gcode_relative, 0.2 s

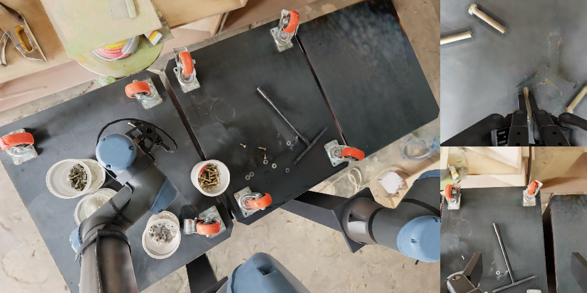R 370 -339 561, 50 2 -86, -1 -100 -3, 88. L 523 293 13, 0 0 -100, -92 -39 0, 5. Camera 456 212 829, -3 -23 -97, -43 -87 22

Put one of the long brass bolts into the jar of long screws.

T2 G91 G1 X-1.1 Y-1.4 Z19.8 A0.1 B0.3 C-0.2 S0.0
